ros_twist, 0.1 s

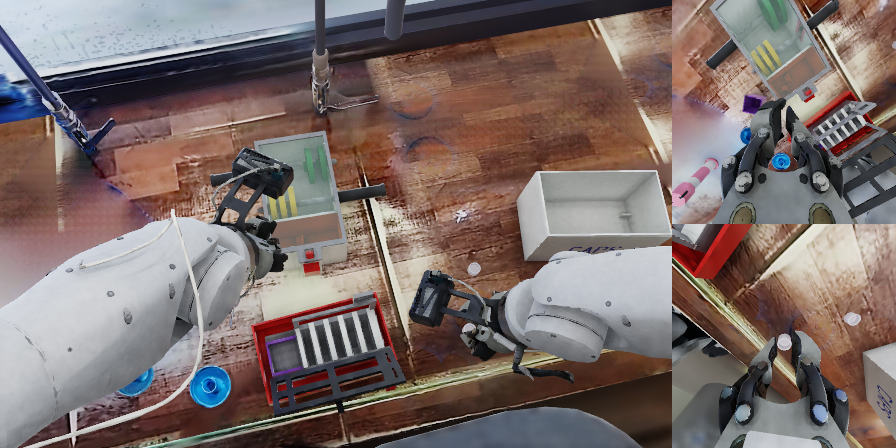R 327 -192 54, 15 21 -97, 82 -57 0, 19. L 480 67 151, 40 -31 -86, -61 -79 0, 0. Camera 188 38 898, 37 -8 -92, -21 -98 0

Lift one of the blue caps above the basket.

right_twist: {linear: {x: 0.028, y: 0.066, z: 0.079}, angular: {x: 0.07, y: 0.03, z: 0.07}}
right_gripper: {position: 0.000}
left_twist: {linear: {x: -0.032, y: 0.068, z: -0.017}, angular: {x: 0.07, y: 0.07, z: -0.17}}
left_gripper: {position: 0.040}
